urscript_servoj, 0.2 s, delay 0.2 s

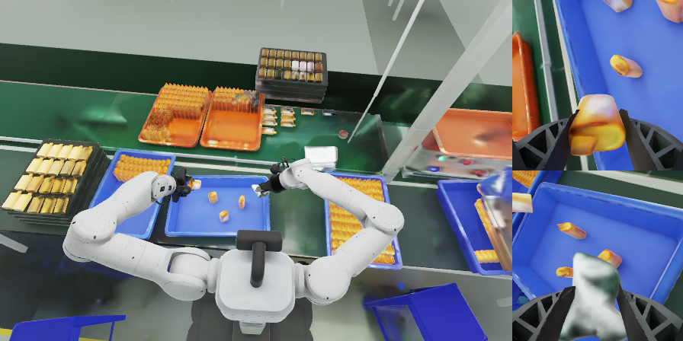R joints 2 -40 -5 -107 140 47 -25, 418 0 204, 12 62 -78, 49 -72 -49, 41. L joints 105 30 -78 -111 -25 -14 -19, 437 301 180, 50 -38 -78, -77 23 -60, 40. Camera -189 10 1273, 55 1 -83, 5 -100 2
servoj([0.0319, -0.6911, -0.0797, -1.8632, 2.4451, 0.8204, -0.4299]) # right
rq_move(128) # right
servoj([1.8251, 0.5218, -1.3537, -1.9307, -0.4348, -0.2457, -0.3333]) # left
rq_move(130) # left

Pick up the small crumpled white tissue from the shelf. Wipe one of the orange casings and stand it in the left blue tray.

servoj([0.0312, -0.4643, -0.0462, -1.8980, 2.3036, 0.9834, -0.2528]) # right
rq_move(255) # right
servoj([1.7328, 0.6075, -1.2046, -1.7942, -0.6963, -0.1022, -0.6216]) # left
rq_move(255) # left
